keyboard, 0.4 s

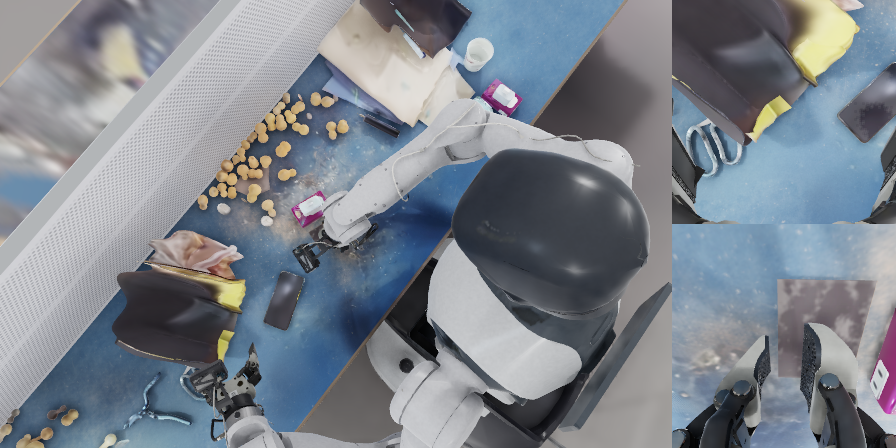R -8 1393 174, -13 99 -9, -56 1 83, 21. L -242 1195 -113, -40 59 70, 87 2 49, 121. Camera 1411, 0 99 15, 100 0 0

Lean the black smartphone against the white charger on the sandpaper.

R> d18 r47 w17 k1 e5 j2 L> d33 f20 w32 k6 e10 l3 x13
